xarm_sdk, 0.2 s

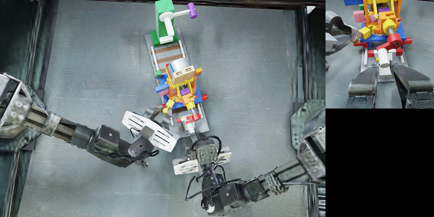R -28 -71 77, 88 26 -39, 28 -96 0, 14. L 29 6 86, 65 -35 -68, -47 -88 1, 13. Camera -184 7 948, 25 1 -97, 5 -100 1
right.set_servo_cartesian([-27.7, -71.0, 76.7, -179.4, -67.2, 15.6])
right.set_gripper_position(182)
left.set_servo_cartesian([29.2, 6.0, 85.7, 179.2, -47.4, -27.4])
left.set_gripper_position(172)

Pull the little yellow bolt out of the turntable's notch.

right.set_servo_cartesian([-27.9, -64.9, 81.2, -177.4, -67.2, 13.9])
right.set_gripper_position(170)
left.set_servo_cartesian([29.1, 5.8, 85.9, 179.3, -47.4, -27.5])
left.set_gripper_position(132)
